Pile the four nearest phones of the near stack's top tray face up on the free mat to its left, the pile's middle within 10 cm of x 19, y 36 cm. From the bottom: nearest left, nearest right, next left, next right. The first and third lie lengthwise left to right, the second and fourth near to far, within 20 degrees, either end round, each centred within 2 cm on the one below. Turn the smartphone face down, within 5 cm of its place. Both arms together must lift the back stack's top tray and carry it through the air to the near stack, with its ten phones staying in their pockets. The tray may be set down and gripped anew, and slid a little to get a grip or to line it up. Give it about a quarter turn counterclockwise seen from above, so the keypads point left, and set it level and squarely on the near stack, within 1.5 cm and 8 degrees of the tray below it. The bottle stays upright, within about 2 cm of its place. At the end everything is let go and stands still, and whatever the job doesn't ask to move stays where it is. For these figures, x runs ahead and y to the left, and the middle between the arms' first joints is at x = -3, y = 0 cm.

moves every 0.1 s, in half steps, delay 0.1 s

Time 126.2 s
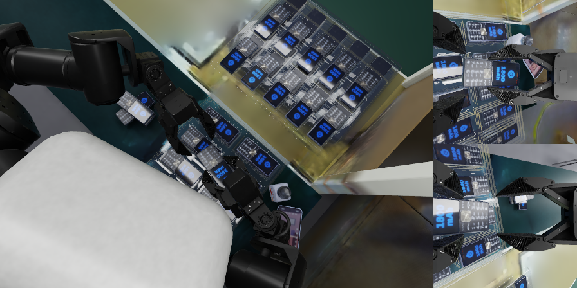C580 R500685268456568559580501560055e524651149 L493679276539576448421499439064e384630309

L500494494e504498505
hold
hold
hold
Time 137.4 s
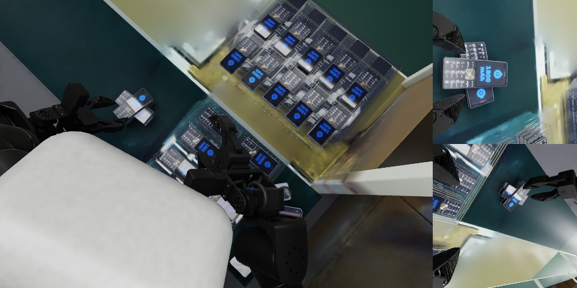C580 R491670287454562564525440576092e549644166 L427711313549577541565500424064e353604237

R486516496526446450500e577438545
R502534480520446449500e573430540
R520548465515444446500e568424534
R542560454510446447500e562418527
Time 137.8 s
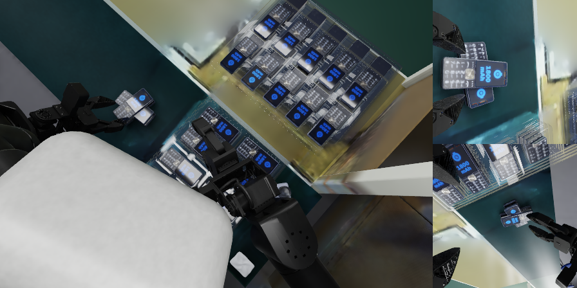C580 R488675284453568556472428563092e564632174 L427711313549577541565500424064e353604237

R566568445504450449500e555414519
R591574434497452450500e547412513
R613570426493456451500e541412505
R630562422490460454500e531416497
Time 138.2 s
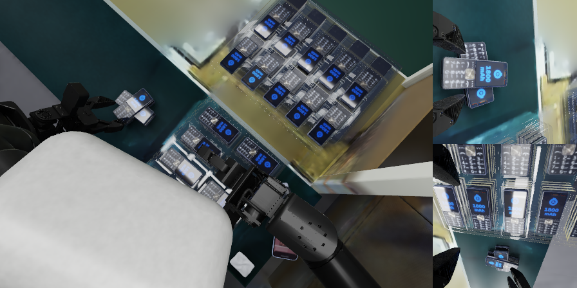C580 R500689270461583540428445542092e574616177 L427711313549577541565500424064e353604237

R640552414485464458500e524420491
R645540412482472460500e518426487
R645528412480476464500e513432481
R638516413480480470500e507438481
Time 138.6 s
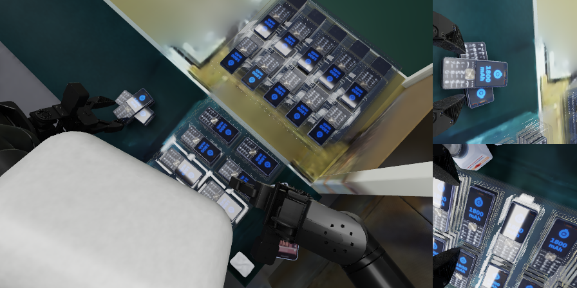C580 R527699251479595522407473525092e579600175 L427711313549577541565500424064e353604237

R629504418481486474500e505446481
R613498423481490477500e502454480
R595494436485492482500e499464483
R576490447487494485500e500472484
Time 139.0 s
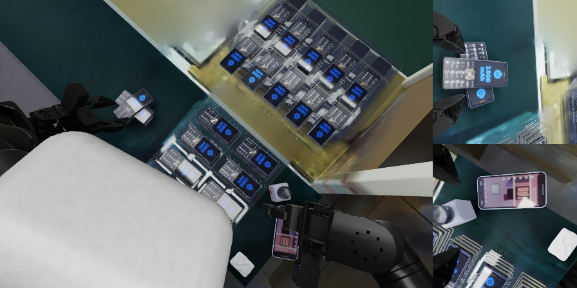C580 R551701234494600506402493517092e580590171 L427711313549577541565500424064e353604237

R556490461491496489500e498480488
R532494479495498494500e499488493
R515498493e500494497
R504498499
